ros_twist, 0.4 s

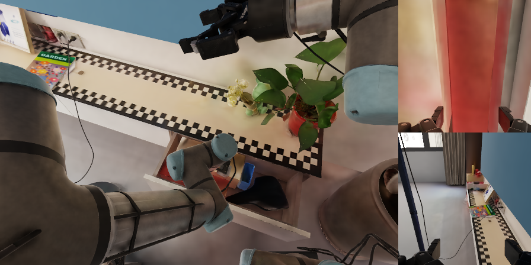R 414 6 795, 33 84 -44, 93 -37 -1, 87. L 359 10 223, 10 29 -95, -94 34 1, 76. Camera 66 -3 1018, 52 -1 -85, 0 -100 1

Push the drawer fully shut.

right_twist: {linear: {x: 0.000, y: 0.000, z: 0.000}, angular: {x: 0.00, y: 0.00, z: 0.00}}
right_gripper: {position: 0.088}
left_twist: {linear: {x: 0.000, y: 0.000, z: 0.002}, angular: {x: 0.00, y: 0.00, z: 0.00}}
left_gripper: {position: 0.077}
